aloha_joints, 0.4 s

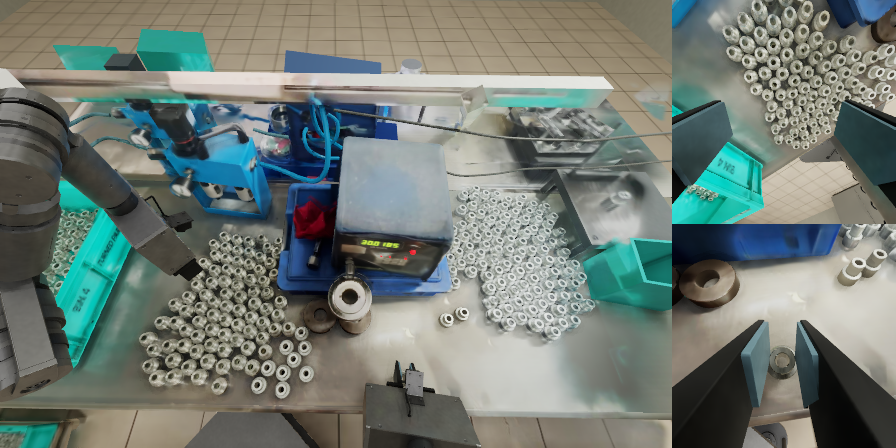R joints 137 -102 10 47 18 -41 -138, 533 -23 57, 56 36 -75, 56 -83 2, 19. L joints -121 -89 106 -110 -16 138 -25, 388 400 192, 0 -3 -100, -1 -100 3, 82. Camera 416 55 642, 40 35 -85, 67 -74 1
[-2.111, -1.559, 1.851, -1.912, -0.274, 2.411, -0.432, 1.00, 2.398, -1.785, 0.183, 0.819, 0.309, -0.721, -2.402, 0.23]

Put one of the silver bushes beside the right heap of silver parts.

[-2.111, -1.559, 1.851, -1.912, -0.274, 2.411, -0.432, 1.00, 2.506, -1.748, 0.251, 0.562, 0.446, -0.563, -2.469, 0.00]
